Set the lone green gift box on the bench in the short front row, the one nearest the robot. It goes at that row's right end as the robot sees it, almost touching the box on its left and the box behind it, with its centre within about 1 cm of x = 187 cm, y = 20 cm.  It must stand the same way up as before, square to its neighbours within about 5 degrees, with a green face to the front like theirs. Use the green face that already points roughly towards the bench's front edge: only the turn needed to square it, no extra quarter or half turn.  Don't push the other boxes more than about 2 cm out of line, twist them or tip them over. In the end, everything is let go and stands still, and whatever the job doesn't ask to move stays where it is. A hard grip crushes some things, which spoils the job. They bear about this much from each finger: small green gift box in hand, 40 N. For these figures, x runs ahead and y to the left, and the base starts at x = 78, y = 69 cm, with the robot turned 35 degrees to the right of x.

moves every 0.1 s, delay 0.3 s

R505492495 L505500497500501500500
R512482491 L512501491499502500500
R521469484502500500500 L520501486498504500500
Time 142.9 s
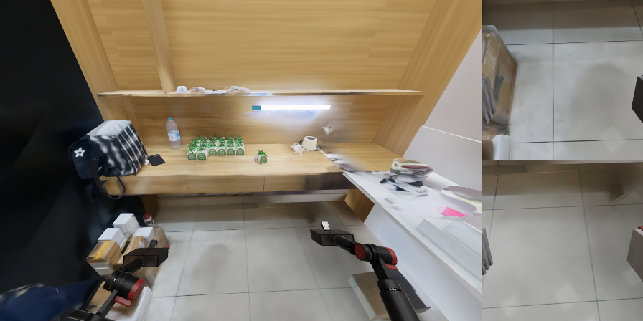C530 R598676382500567574600499500070e603638256 L398688365497567574600501504071e398640238 E500530

R527460478 L527502481498506500500
R531456476502500499500 L532503478498508500500
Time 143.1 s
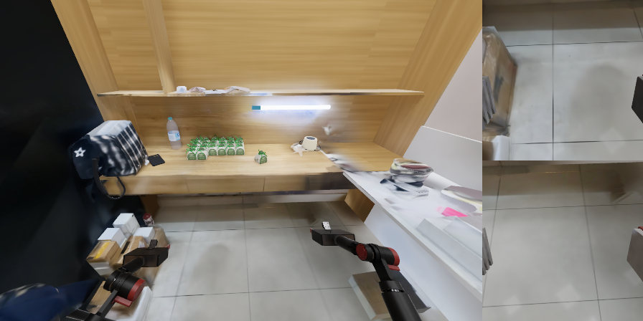C530 R599674381499567574600500501070e604638255 L399687365497567575600501503071e398640238 E500530

R532453475503500499500 L536503475497509501500
R532454474503500500500 L538502474497509501500
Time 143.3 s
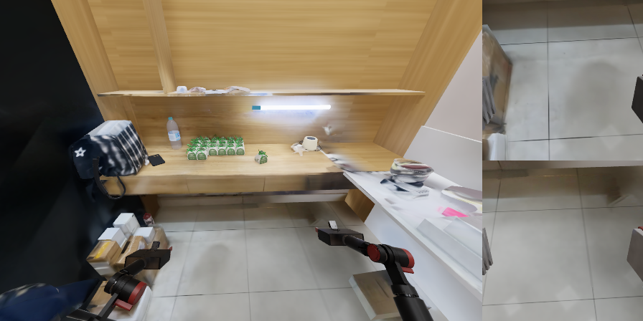C530 R604666377499566575600500501070e607638252 L404687362500567574600501500071e398640235 E500530

R532454474503500500500 L538502474497509500500
R533454474503500499500 L537502474497510500500
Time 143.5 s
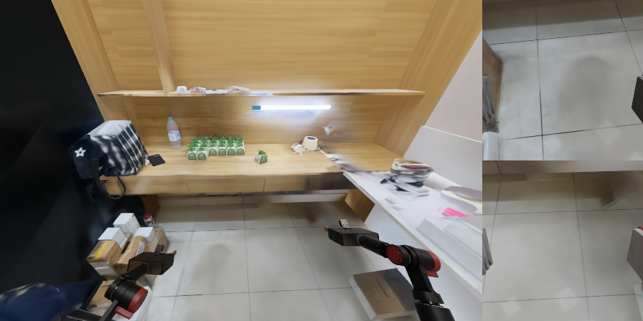C530 R610656371499565576600500501070e613637249 L411687357504568573600501493071e399640232 E500530

R533452475503500499500 L538502474497510500500
R532453475503501500500 L535502475497509500500
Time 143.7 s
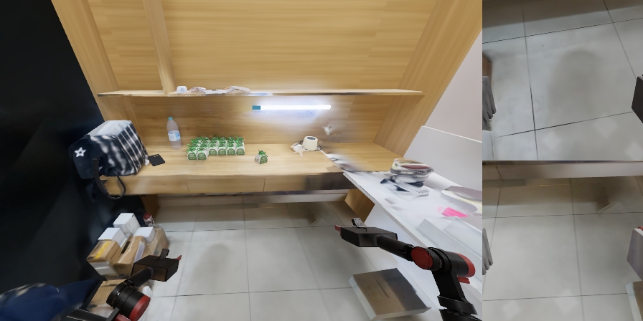C530 R616646365498563578600501502070e619635246 L419688352509570571599501487071e400640229 E500530

R532453474503501500500 L532501477497509500500
R529458477503500499500 L527501481498508501500
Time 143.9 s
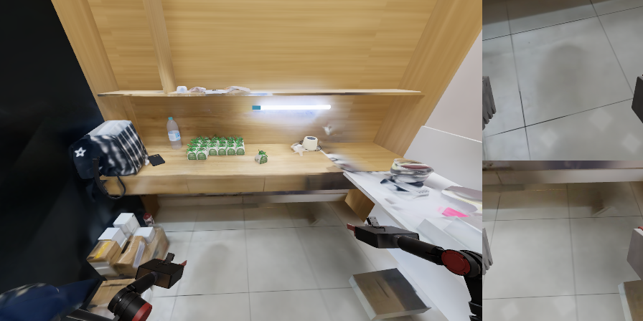C530 R623636359498562579600500502070e626633244 L427688347514571569598501479071e401640227 E500530

R526463481 L523501483498507501500
R520472486502501500500 L517501487498505500500
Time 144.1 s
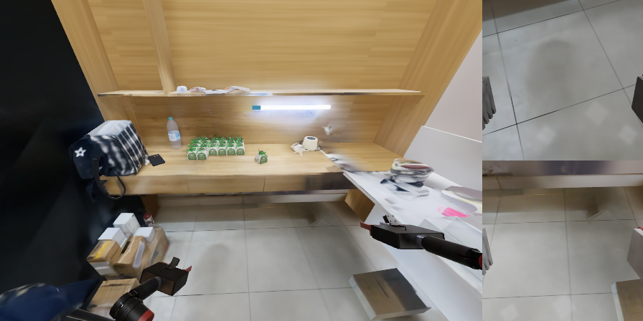C530 R629626353498560580600501502070e632630242 L434688343519572567596500473071e401640225 E500530

R514480491 L512501490
R508490496 L507501494
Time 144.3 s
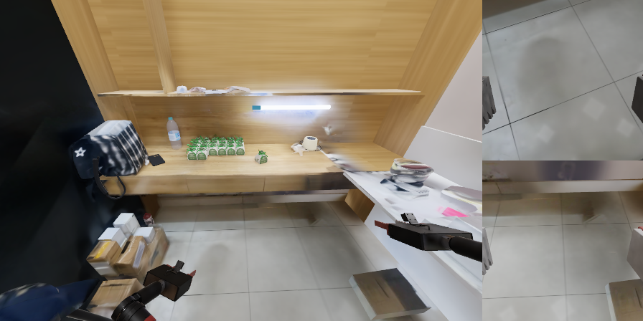C530 R635618348498559581600500503070e637626241 L440688339522573565595501467071e401640224 E500530

R504497500 L503501497
R503499501 L501500498
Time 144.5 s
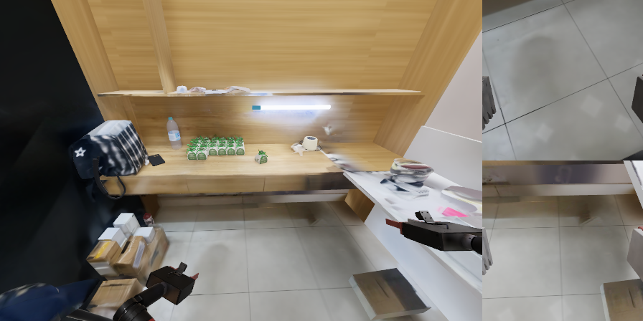C530 R638612345498558581600500502070e640624241 L443688337524574563594500465071e401639223 E500530

R503499501 L501500497
R502499502 L501501497
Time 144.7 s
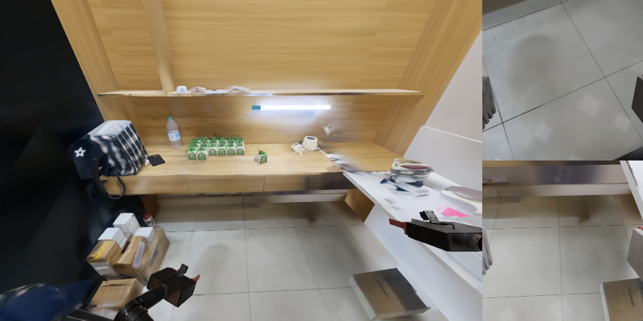C530 R639611345498558582600500502070e641623241 L444688336524574563593500464071e402639222 E500530

R502499502
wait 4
B505499505
B510499510
B515498514
B518498515
B518497518
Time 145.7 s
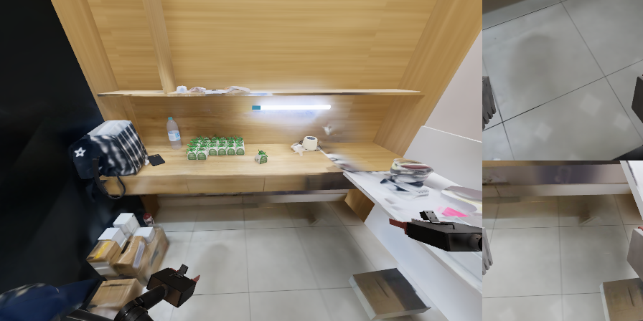C530 R639611345498558582600500502070e641623241 L444688336524574563593500464071e402639222 E500530

B518497518
B518497518
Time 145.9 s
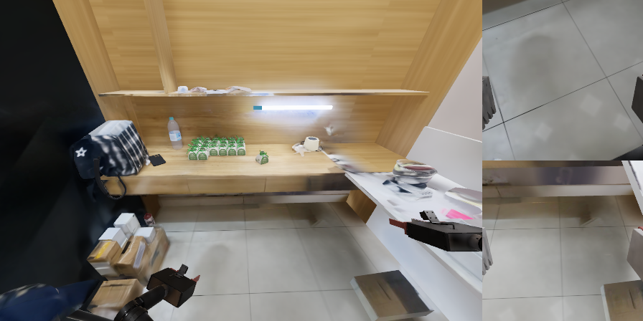C530 R639611345498558582600500502070e641623241 L444688336524574563593500464071e402639222 E500530

B519497518
B519497518
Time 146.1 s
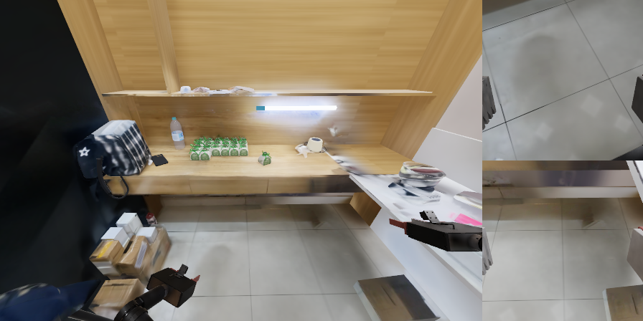C530 R639611345498558582600500502070e641623241 L444688336524574563593500464071e402639222 E500530

B519497518
B519497518
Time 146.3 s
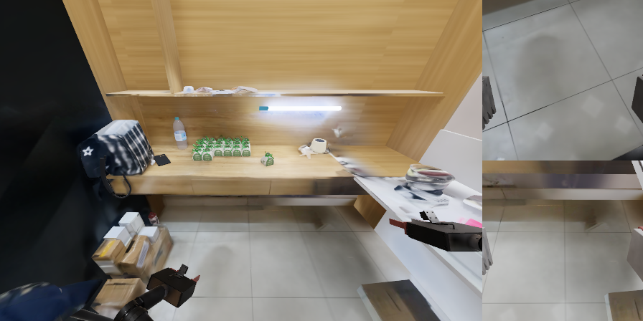C530 R639611345498558582600500502070e641623241 L444688336524574563593500464071e402639222 E500530

B519497518
B519497518
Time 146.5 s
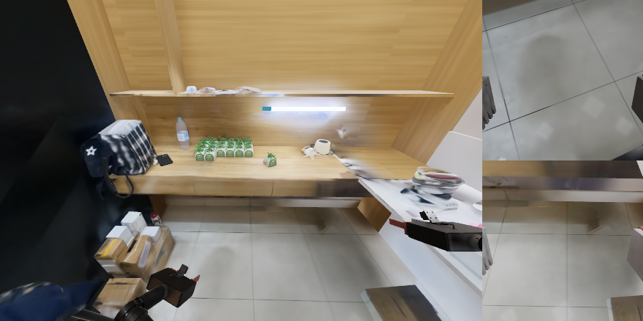C530 R639611345498558582600500502070e641623241 L444688336524574563593500464071e402639222 E500530

B519497519
B519496519
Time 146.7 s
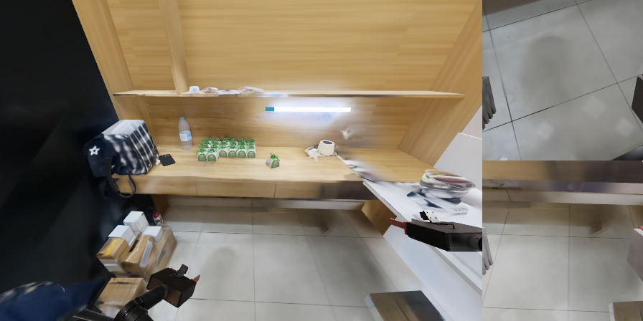C530 R639611345498558582600500502070e641623241 L444688336524574563593500464071e402639222 E500530

B518496518
B518496518
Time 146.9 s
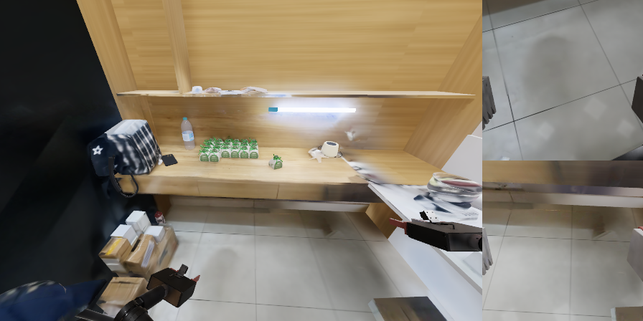C530 R639611345498558582600500502070e641623241 L444688336524574563593500464071e402639222 E500530

B518497518
B519497518
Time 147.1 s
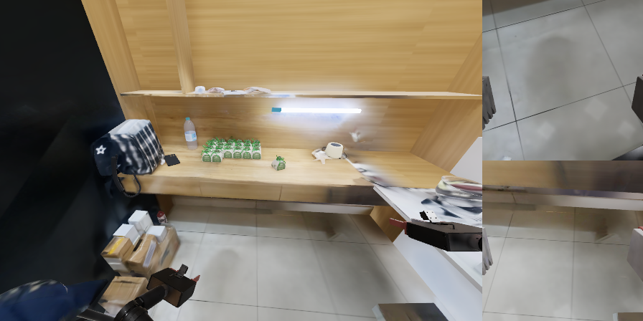C530 R639611345498558582600500502070e641623241 L444688336524574563593500464071e402639222 E500530

B519497518
B519497518
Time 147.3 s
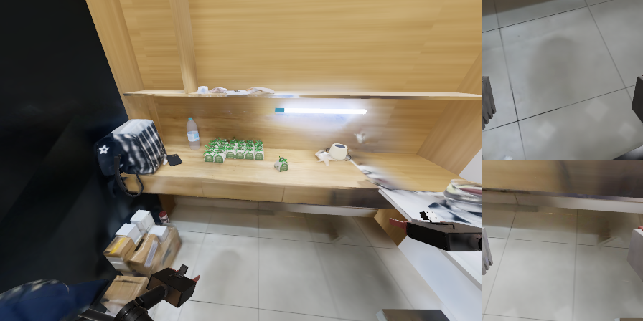C530 R639611345498558582600500502070e641623241 L444688336524574563593500464071e402639222 E500530

B519497518
B519497519
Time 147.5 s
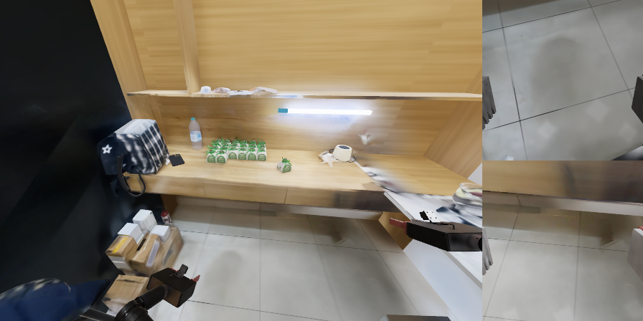C530 R639611345498558582600500502070e641623241 L444688336524574563593500464071e402639222 E500530

B519498519
B519498518
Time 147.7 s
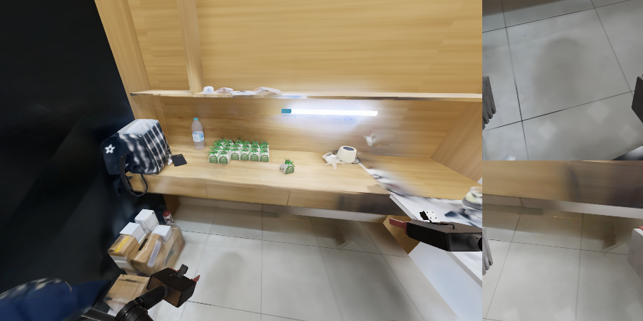C530 R639611345498558582600500502070e641623241 L444688336524574563593500464071e402639222 E500530

B519498518
B519498518
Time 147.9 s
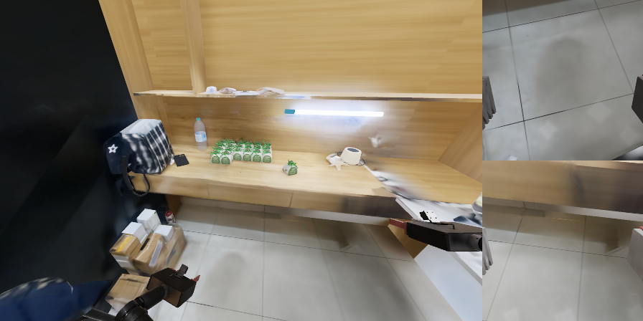C530 R639611345498558582600500502070e641623241 L444688336524574563593500464071e402639222 E500530

B519498518
B519498518
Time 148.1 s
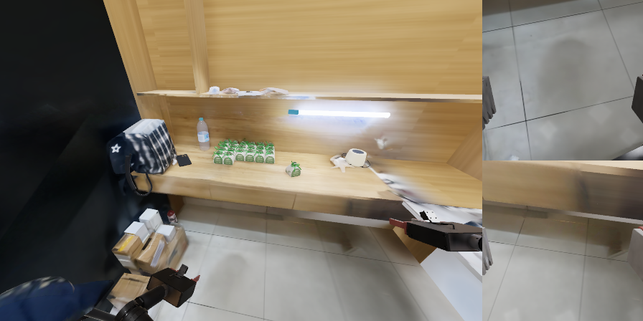C530 R639611345498558582600500502070e641623241 L444688336524574563593500464071e402639222 E500530

B519498518
B519499518
